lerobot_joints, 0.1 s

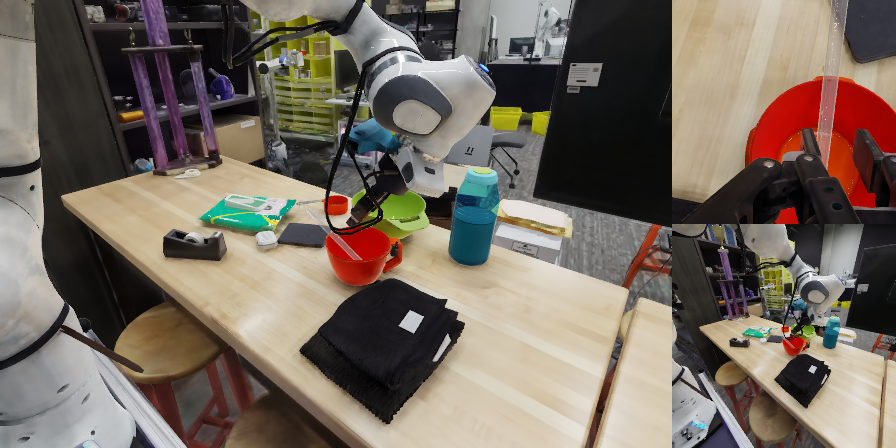R joints -20 16 -4 -114 33 108 42, 521 -97 142, -6 58 -81, 99 12 1, 29. Camera -28 -473 482, 70 54 -47, 61 -79 -2
{"j1.pos": -19.7, "j2.pos": 16.0, "j3.pos": -4.2, "j4.pos": -113.8, "j5.pos": 32.5, "j6.pos": 107.8, "j7.pos": 42.1, "grip.pos": 32}

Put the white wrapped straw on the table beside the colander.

{"j1.pos": -19.8, "j2.pos": 16.7, "j3.pos": -4.1, "j4.pos": -113.8, "j5.pos": 33.6, "j6.pos": 108.6, "j7.pos": 42.7, "grip.pos": 32}
